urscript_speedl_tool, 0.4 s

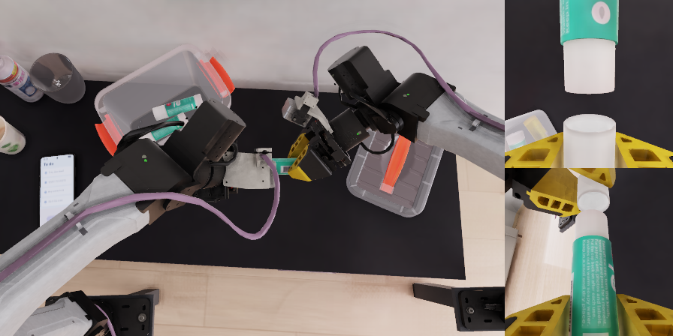R 74 616 152, -77 44 -46, -1 72 69, 29. L -36 620 151, 33 91 25, 1 26 -97, 27. Camera 771, 0 97 23, 100 0 0

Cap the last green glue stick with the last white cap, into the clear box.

speedl(in_tool([0.006, -0.006, -0.004, 0.00, 0.02, 0.02]), a=5) # right
rq_move(255) # right
speedl(in_tool([0.013, -0.012, -0.002, 0.06, 0.06, 0.05]), a=5) # left
rq_move(255) # left
